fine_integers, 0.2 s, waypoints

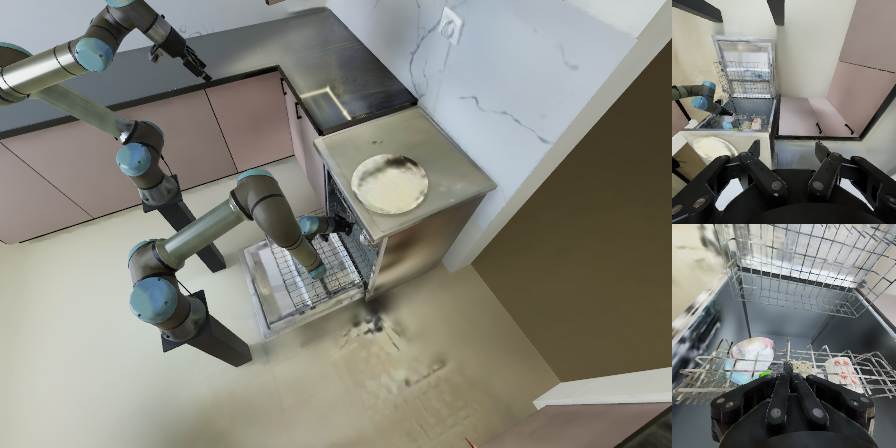R 752 -104 458, 75 12 -65, -16 99 0, 0. L 371 364 1057, 50 -1 -87, -1 100 -1, 88. Camera 357 -774 1681, 23 49 -84, 91 -42 0
75157,-10445,45781,-1835,22688,839,0,37064,36411,105662,-135,26223,-109,8760

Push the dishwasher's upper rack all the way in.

76095,-10421,45680,-1845,22687,826,0,37064,36411,105664,-135,26223,-109,8760
